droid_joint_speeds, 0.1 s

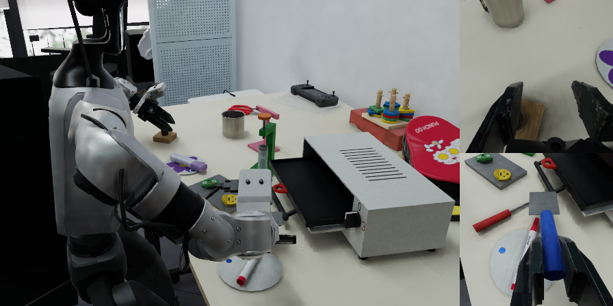R joints 10 -98 27 4 66 -36 48, 232 -242 100, 45 73 -51, 88 -46 12, 15. L joints 23 54 41 8 -27 19 -64, 207 379 62, 74 -32 -59, -39 -92 0, 50. Camera -17 -776 510, 30 85 -42, 94 -33 0

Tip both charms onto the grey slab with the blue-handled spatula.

[0.31, 0.39, -0.01, 0.47, 0.33, -0.60, 0.11, 1.00, 0.23, 0.03, 0.38, 0.49, -0.01, -0.34, -0.41, 0.39]
